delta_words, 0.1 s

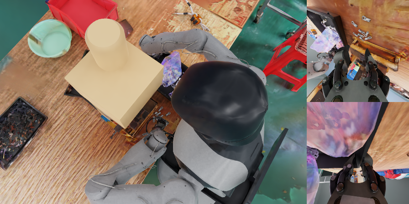R 8 1304 671, 12 97 23, -80 -4 60, 11. L 35 1221 214, 10 83 55, -51 52 -69, 40. Camera 1350, 0 97 26, 100 0 0

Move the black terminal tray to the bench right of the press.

R left 1 up 1 near 1 tipnear 1 ccw 1 tipleft 1 open 21 L right 0 tipaway 0 open 1
